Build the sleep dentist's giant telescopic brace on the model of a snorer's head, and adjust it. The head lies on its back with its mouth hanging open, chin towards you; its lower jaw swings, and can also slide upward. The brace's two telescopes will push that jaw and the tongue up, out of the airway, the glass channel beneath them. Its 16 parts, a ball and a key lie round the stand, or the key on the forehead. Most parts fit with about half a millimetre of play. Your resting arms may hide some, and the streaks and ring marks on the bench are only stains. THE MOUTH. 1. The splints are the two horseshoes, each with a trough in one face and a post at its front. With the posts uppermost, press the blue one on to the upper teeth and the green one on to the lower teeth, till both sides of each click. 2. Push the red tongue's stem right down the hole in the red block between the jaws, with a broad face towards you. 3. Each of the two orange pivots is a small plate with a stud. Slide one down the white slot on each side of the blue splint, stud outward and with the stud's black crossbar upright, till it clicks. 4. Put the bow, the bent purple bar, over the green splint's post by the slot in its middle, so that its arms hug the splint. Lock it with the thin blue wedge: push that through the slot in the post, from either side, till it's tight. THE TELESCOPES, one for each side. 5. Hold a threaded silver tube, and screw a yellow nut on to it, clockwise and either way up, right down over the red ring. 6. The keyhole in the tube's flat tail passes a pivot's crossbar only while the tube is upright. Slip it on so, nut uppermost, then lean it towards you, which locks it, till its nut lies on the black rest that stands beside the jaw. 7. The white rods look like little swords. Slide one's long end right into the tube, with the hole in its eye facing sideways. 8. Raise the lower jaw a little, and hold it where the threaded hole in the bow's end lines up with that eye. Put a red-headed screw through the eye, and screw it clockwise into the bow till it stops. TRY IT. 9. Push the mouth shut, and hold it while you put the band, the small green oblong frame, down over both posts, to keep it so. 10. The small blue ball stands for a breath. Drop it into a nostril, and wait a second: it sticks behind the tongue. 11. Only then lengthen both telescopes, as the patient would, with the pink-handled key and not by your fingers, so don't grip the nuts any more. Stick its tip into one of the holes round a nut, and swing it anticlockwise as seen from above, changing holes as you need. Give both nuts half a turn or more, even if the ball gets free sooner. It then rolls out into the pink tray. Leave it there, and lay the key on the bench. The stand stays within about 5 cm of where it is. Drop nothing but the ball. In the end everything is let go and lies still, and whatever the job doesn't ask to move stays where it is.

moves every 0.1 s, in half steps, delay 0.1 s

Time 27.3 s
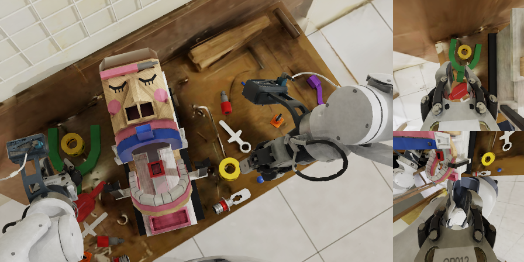C575 R521718293445582488580557522033e624644266 L431759304482573566596496529026e407665209

L498522498496490499500
L501518496496492499500
L499518496496490501500
L500518498496490499500
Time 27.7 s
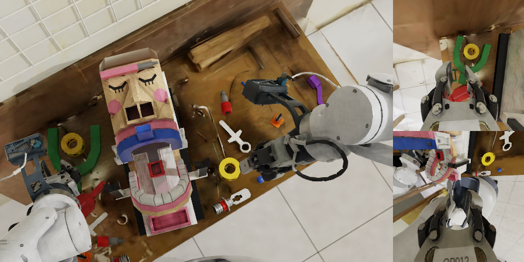C575 R521718293445582488580557522033e624644266 L428763304475575561592499539026e411668211

L503518496496492499500
L499516496496492499500e521514498
L503514496496492499500e521514498
L501516496496492499500
